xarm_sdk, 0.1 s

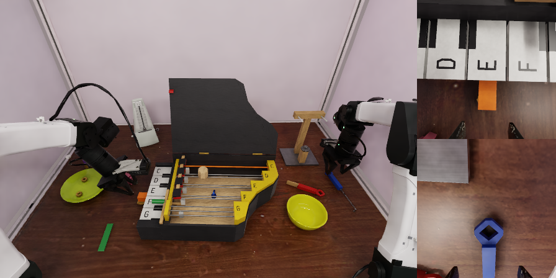R 382 -467 42, -5 0 -100, 6 -100 0, 53. L 286 228 88, -3 -49 -87, -100 5 1, 40. Camera -163 -8 630, 78 -1 -62, -2 -100 -1
right.set_servo_cartesian([382.0, -467.2, 42.1, -179.9, 3.1, 3.4])
right.set_gripper_position(474)
left.set_servo_cartesian([286.1, 227.6, 87.6, 179.2, -29.4, -92.3])
left.set_gripper_position(360)

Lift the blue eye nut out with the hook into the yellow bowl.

right.set_servo_cartesian([378.0, -468.0, 24.2, -179.8, 3.3, 3.4])
right.set_gripper_position(477)
left.set_servo_cartesian([286.7, 227.5, 91.4, 179.6, -30.1, -92.7])
left.set_gripper_position(363)
